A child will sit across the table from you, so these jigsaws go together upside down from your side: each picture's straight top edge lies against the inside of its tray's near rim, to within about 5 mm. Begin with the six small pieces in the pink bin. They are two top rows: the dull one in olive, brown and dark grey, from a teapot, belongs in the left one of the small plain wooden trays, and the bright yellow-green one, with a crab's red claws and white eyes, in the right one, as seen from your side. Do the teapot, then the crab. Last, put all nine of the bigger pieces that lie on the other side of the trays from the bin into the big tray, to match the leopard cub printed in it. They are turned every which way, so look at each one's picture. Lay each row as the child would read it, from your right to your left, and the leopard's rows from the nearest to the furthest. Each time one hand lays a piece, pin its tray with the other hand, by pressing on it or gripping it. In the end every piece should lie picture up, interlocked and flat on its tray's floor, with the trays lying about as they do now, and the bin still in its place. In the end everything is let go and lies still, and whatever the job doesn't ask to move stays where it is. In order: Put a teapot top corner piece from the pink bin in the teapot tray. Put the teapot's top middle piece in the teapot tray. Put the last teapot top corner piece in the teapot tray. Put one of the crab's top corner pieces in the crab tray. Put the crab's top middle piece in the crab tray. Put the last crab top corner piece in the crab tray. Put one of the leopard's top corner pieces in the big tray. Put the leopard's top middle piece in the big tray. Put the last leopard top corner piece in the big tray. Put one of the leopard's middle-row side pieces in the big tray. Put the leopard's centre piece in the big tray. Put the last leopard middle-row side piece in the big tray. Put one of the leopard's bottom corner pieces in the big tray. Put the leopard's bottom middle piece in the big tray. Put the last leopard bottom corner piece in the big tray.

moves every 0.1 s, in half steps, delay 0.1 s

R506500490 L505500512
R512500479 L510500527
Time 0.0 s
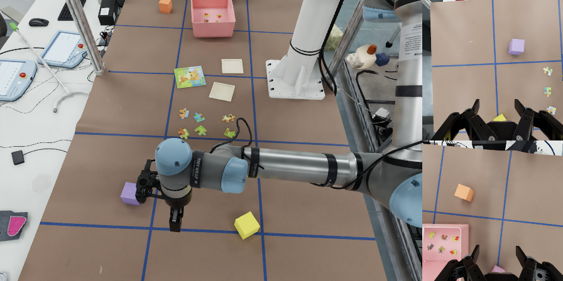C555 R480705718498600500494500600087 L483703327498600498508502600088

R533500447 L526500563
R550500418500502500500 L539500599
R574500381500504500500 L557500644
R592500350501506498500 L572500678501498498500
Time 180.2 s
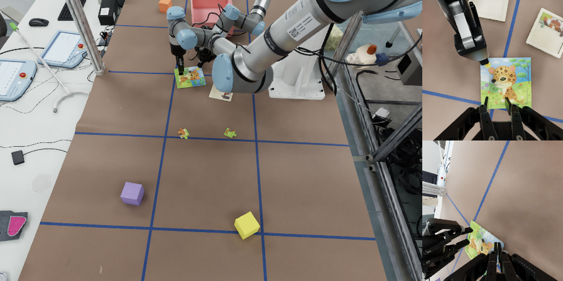C555 R491750542449581471571558540005 L469748529500600500517500401046

R502504504 L518478293500580500500
R502504504 L522486275500590500500
R502504504 L523490266500594500500
R502506504 L523494261500596500500
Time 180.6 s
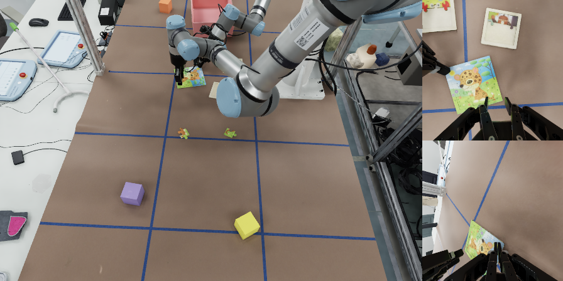C555 R491750542449581471571558540005 L471746509500600500492500400046

R502504504 L524494260500598500500
R502504504 L522496259502598501500
R502504504 L524496260502600501500
R502504504 L523496261502600501500
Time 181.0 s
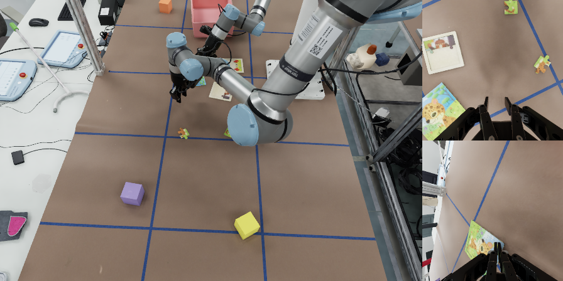C555 R491750542449581471571558540005 L474745477500600499449500414046

R502504504 L522504275500592500500
R502504504 L520514290500584500500
R502504504 L516528333500562500500
R502504504 L512540373500544500500
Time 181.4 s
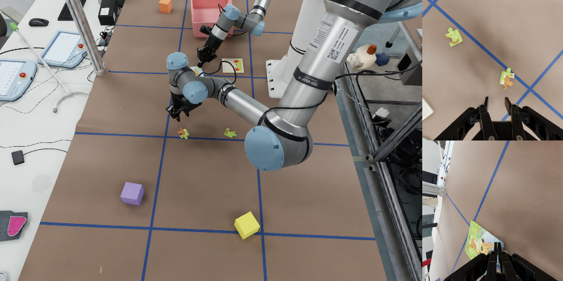C555 R491750542449581471571558540005 L476746452500600500422500437046

R502504504 L508542419502526501500
R502506504 L505542452500514500500
R502504504 L502534473500508500500
R502504504 L501524487
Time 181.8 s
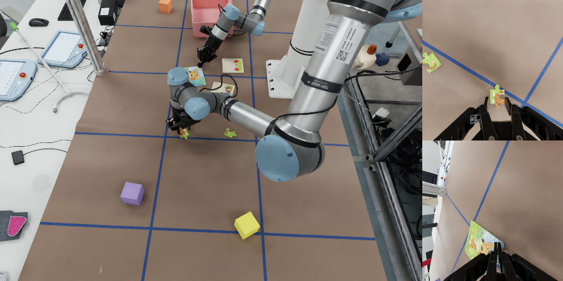C555 R491750542449581471571558540005 L477751437500600500412500452046

R502504504 L500516496
R502504504 L503512499
R502504504 L502508501
R502504504 L502506501
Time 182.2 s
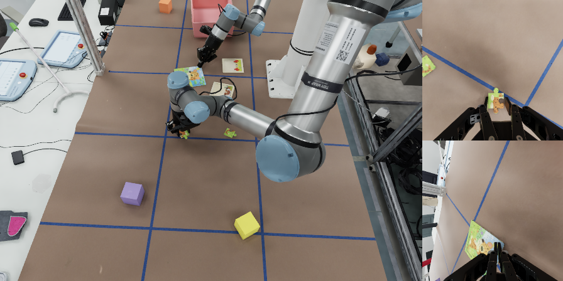C555 R491750542449581471571558540005 L477753436500600500412500453046

R502504504 L501504503
R502504504
R502504504
R502506504
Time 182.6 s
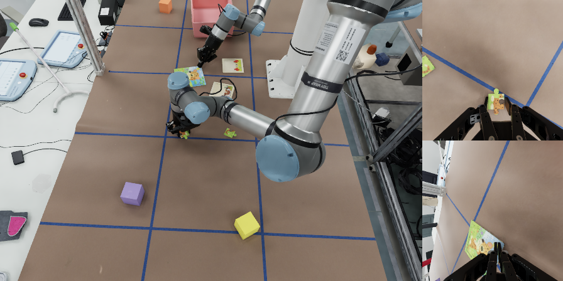C555 R491750542449581471571558540005 L477753436500600500412500453046

R502506504
R502504504
R502504504
R502504504
R502504504
R502504504
R502504504
R502504504 L500500500500500500489
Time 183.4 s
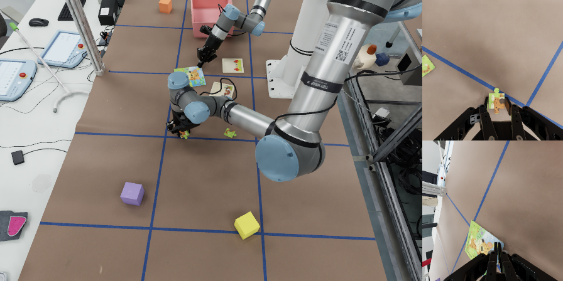C555 R491750542449581471571558540005 L477754436500600500411500453046

R502504504 L500500500500500500489
R502504504 L500500500500500500489
R502504504
R502506504
